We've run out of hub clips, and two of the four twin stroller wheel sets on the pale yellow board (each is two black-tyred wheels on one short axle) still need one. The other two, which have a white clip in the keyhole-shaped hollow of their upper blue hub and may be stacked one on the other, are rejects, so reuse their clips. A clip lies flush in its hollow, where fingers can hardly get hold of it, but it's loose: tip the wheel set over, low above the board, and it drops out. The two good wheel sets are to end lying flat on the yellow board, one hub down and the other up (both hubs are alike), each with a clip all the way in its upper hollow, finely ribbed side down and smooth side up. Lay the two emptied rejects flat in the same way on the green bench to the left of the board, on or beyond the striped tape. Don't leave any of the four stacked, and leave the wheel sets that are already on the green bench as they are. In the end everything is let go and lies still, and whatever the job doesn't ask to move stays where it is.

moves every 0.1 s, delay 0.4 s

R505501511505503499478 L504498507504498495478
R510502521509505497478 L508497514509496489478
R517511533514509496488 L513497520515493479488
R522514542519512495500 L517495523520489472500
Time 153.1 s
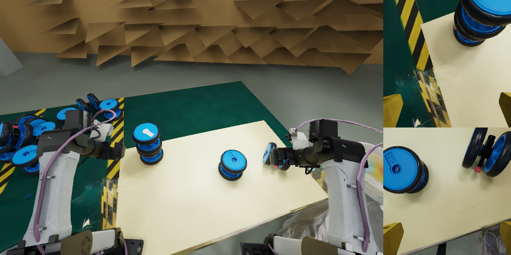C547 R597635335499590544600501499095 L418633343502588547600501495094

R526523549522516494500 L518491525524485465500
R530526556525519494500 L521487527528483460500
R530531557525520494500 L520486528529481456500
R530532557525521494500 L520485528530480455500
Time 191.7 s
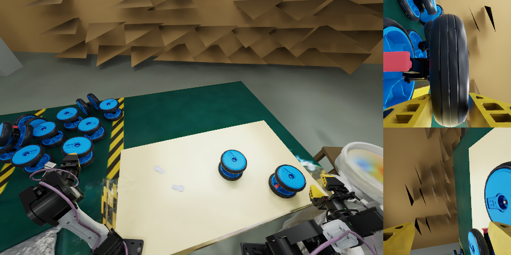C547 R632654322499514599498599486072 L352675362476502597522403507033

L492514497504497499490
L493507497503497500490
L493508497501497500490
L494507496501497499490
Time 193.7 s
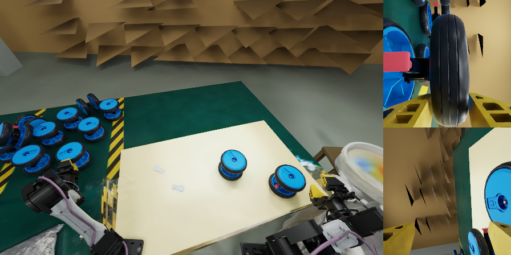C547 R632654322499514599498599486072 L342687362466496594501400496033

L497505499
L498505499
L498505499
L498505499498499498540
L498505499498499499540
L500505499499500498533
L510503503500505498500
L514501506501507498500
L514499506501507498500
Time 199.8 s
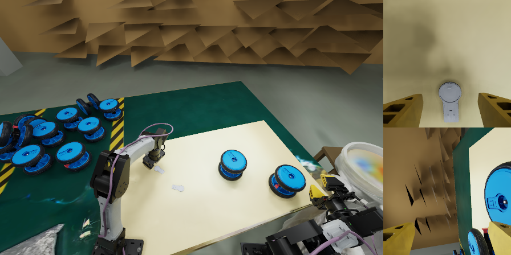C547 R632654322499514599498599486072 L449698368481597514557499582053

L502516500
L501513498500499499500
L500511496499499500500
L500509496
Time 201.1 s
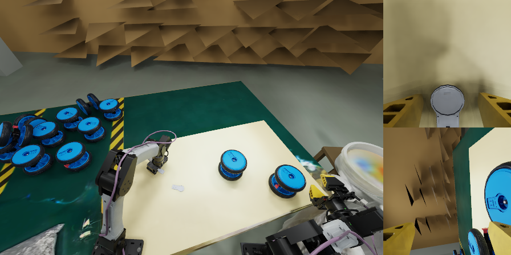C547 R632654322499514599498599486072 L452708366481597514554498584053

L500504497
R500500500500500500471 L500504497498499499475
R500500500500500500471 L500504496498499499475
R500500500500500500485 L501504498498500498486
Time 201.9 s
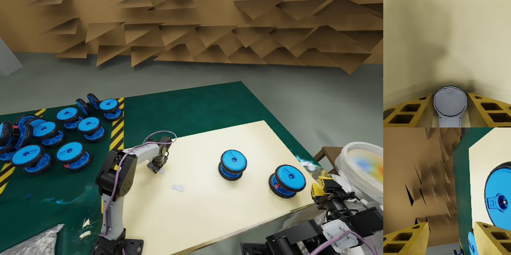C547 R632654322499514599498599486044 L452708366480597515554499584031

L502503498
L502503498
L502503498
L502500497
L502498495497501498500
L507491498500506495500
L513485500502510493500
L522476503506519488500
L529467506510527484500
L536460509516537482500
L540453514522543481500
L542451516527547482500
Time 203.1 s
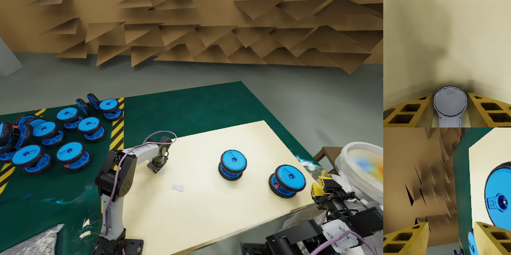C547 R632654322499514599498599486044 L453708365483597515557498582031

L542452516529549483500
L541453515532549485500
L541452515535548487500
L539450515539547488500
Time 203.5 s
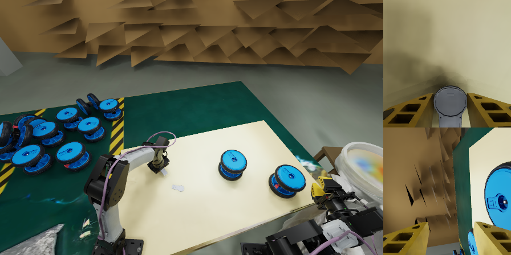C547 R632654322499514599498599486044 L460704364504597524577482561031

L539447516542545489500
L538444515545544490500
L538442515548543490500
L537441514550542491500
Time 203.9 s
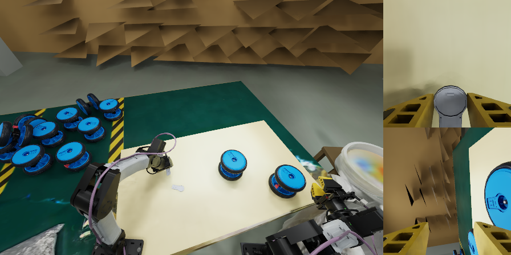C547 R632654322499514599498599486044 L469699364531588535591462517031

L536440513552540492500
L534439511554538492500
L533439510556537492500
L533439508557535493500
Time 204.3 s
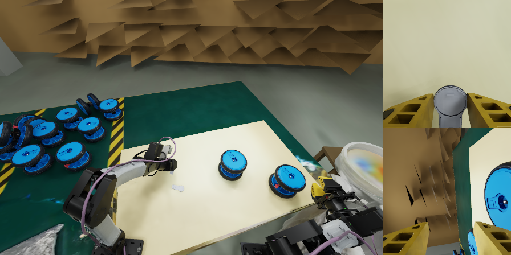C547 R632654322499514599498599486044 L478694364553574541584457468031

L532441507558534493500
R494497504502497498500 L530447505558531494500
R488494508503494495500 L529452502558530495500
R473492517505488492500 L528453500559528495500
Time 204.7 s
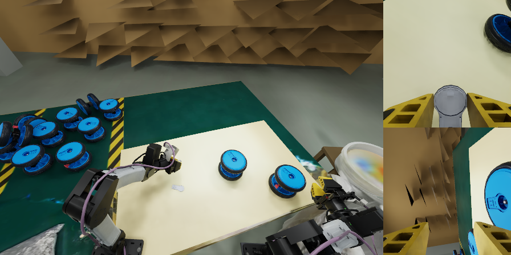C547 R632654322499514599498599486044 L486686365572554543563473427031

R460490524507483489500 L527452499560527494500
R445489532509478488500 L528451498561526494500
R437488536510475487500 L529450497561525493500
R432487538511473487500 L528447498563523492500
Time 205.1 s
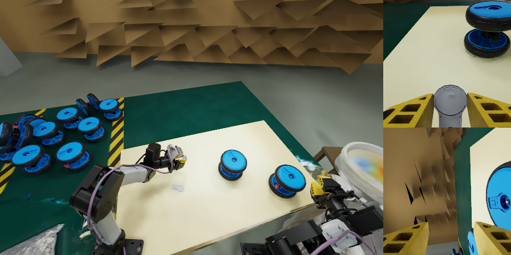C547 R630654324496513599501599487044 L494679366586533539539509408031

R433486539511474486500 L527448497563522492500
R435489539511475487500 L525452495563520491500
R436493540509475489500 L525455494562519491500
R437496540508475489500 L524458493561518490500
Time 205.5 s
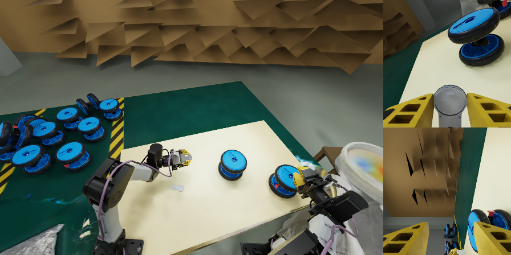C547 R611652334471507595514599497044 L501675366594517528517549414031

R437493541508474489500 L523460493560517490500
R437492541510474488500 L522461494560516489500
R436494540509473488500 L521464493559515489500
R435497539509473488500 L521467493558514488500
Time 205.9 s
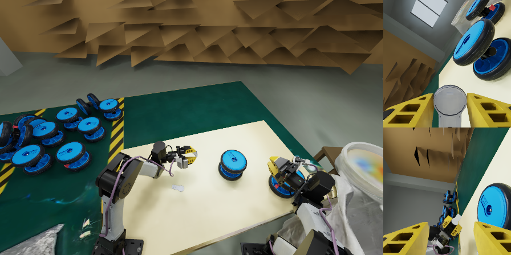C547 R586652345439504579521597511044 L509669365599502513506584446031

R435498538508473488500 L521470493556513488500
R438500536508476489500 L519473495550511489500
R440502532507478490500 L517475496544509490500
R450504525506484492500 L512478498534506491500
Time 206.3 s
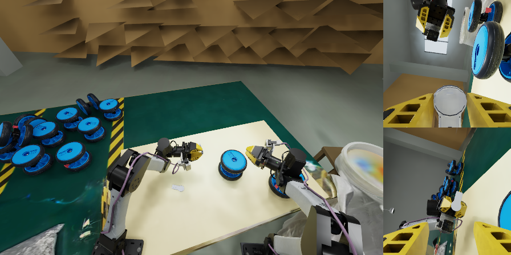C547 R563650357417506555524594526044 L516663365600493495507600493031

R458505520505488494500 L509481500525504493500
R472507511503493497500 L505486500516502495500
R482508507502497498500 L503487500511501496500
R492507505 L503487499508501497500
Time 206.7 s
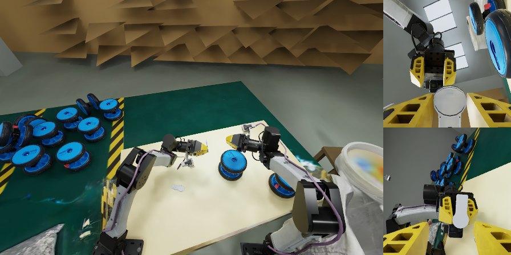C547 R542647370406511532524587542044 L522659364597491480516593534031

R496505506 L503486500506500497500
R498505506 L503486500506500497500
R498505506 L503486501505500497500
R498505506 L502487501505500497500
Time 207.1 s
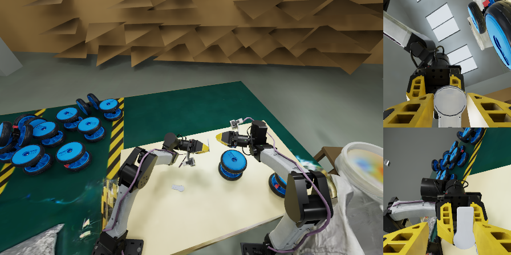C547 R533647372404513523523585548044 L523659364597491476519587545031

R498505505 L501491500503500498500
R498504505 L500495500
R499500504 L500497500
R500497502 L500497500
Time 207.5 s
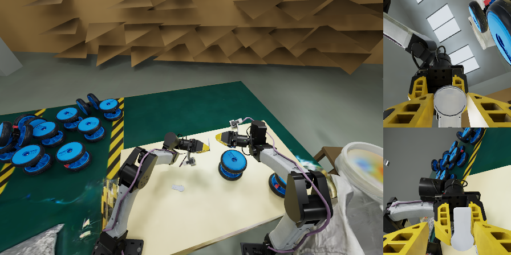C547 R533648372404513523523585548044 L524657364596491475520586547031

R500496501 L500498500
L500498500
hold
hold
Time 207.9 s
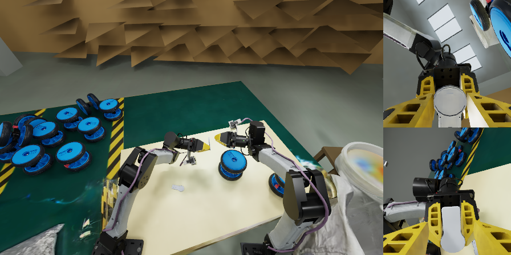C547 R532649373404514524524585547044 L524656364596490475521585549031

R496499501503500501500
R491498503507501502500
R484503502506501503500
R480512500502501503500
R483519498497500502500
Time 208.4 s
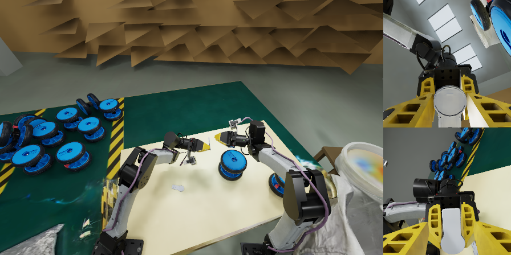C547 R532649373404513524524584548044 L524656364596490475522584549031

R488519497494500500500
R496514498494501500500
R500511498494501500500
R501511498494501500500
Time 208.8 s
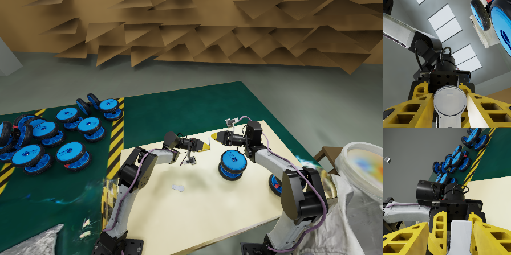C547 R526648373403509524521580556044 L524656364596490475522584549031

R501511498495501500500
R501511498495501500500
R501511498495500500500
R501510498495500500500
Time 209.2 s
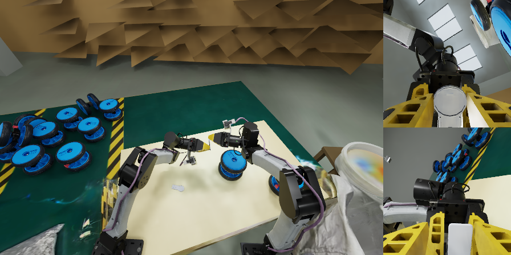C547 R524649373403509523521581555044 L524656364596490475522585549031

R501507499497500500500
R500505499
R500503500
hold
hold
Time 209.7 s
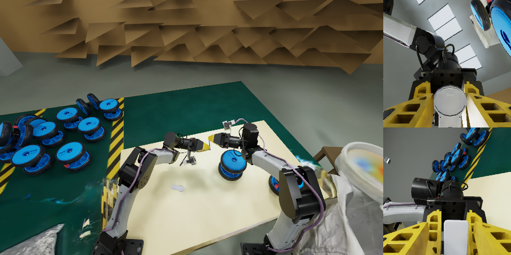C547 R524651373403510524521582553044 L524656364596490475522585549031

hold
hold
R500500500500500500474
R500500500500500500474
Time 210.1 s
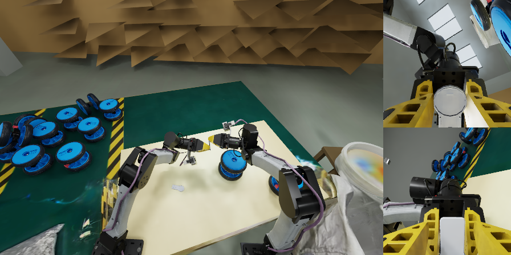C547 R524652373403510524521583552044 L524656364596490475522585549031

R500500500500500500487
hold
hold
hold
R500500500500500500506
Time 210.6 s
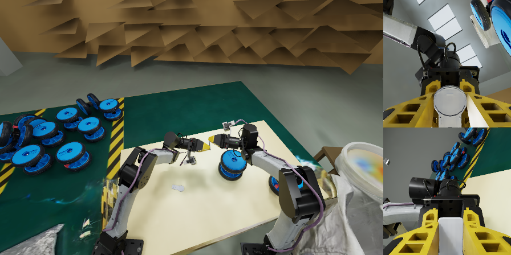C547 R524652373403510524522583551022 L524656364596490475522584549031

hold
hold
hold
L500500500500500500522
L500500500500500500522
L500500500500500500513
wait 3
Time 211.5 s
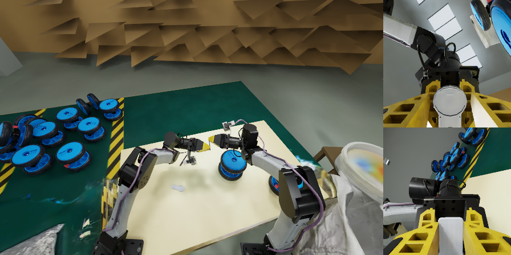C547 R524652373403510524522583551022 L524656364596490475522584549046

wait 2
R504503499498500499500 L495501499
R508505498497500499500 L490502497502501500500
R518511496494504494500 L483508500499499502500
R526514493493507490500 L477515500495498505500
R537519487493512479500 L471522502488494509500
R543518480495515470500 L468523503485490512500
R543517473497514459500 L471524496481486517500
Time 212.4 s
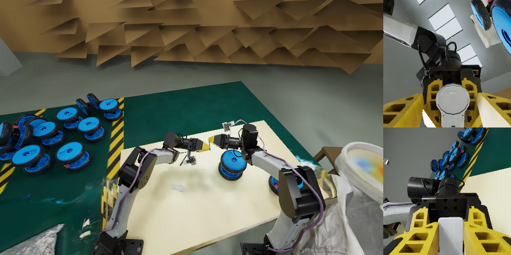C547 R525653373404512524523584550022 L524656364596490475522584549052

R543519469498512451500 L476528492477482521500
R542518470497505446500 L477533487473478525500
R542517470496500444500 L475540485470475527500
R537514471495493444500 L473546482467473530500
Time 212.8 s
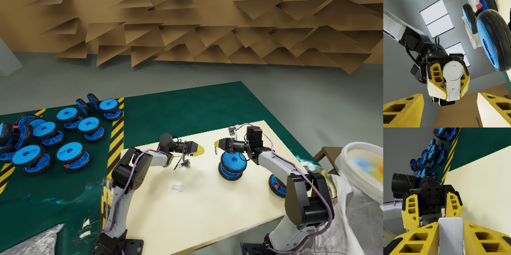C547 R534659370411532533544581540022 L516662363598495483511592538052

R536512471493488445500 L472548479465473531500
R534511477492487452500 L471546477464473531500
R532513484492486457500 L471546473463473530500
R529514488493489468500 L470545471462472530500
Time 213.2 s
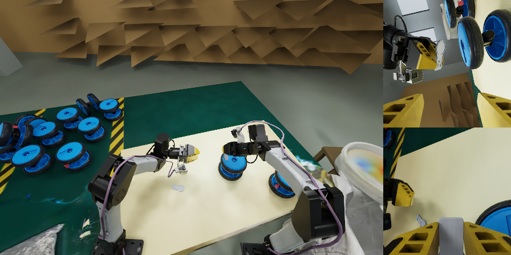C547 R545663364439569538579550537022 L510666359599515505485598514052

R523510493495491477500 L468545470461471530500
R517504497498495488500 L467543468461471530500
R511499500500498495500 L467539468461471529500
R507496500 L469532470463471528500
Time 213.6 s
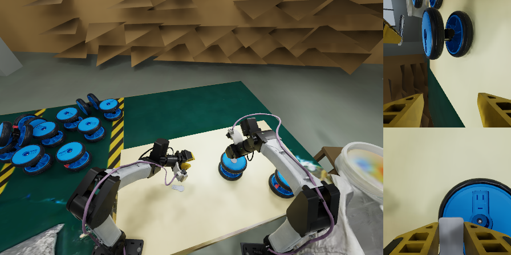C547 R551665361470591530587513547022 L504674354587545522460589476052

R504495500 L470527470464470527500
R504496499 L472526470464470527500
R504495499 L473530469463471527500
R504496500 L476531472466474524500
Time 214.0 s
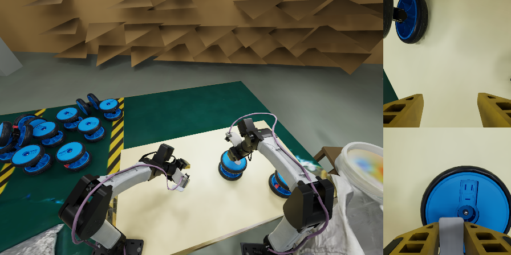C547 R555668360481594526585503553022 L497685347563575521451559436052

R504495500 L479529474469477521500
R504495500 L487521481477483514500
R503495499 L496515488484489508500
R502496499 L499510491490494504500
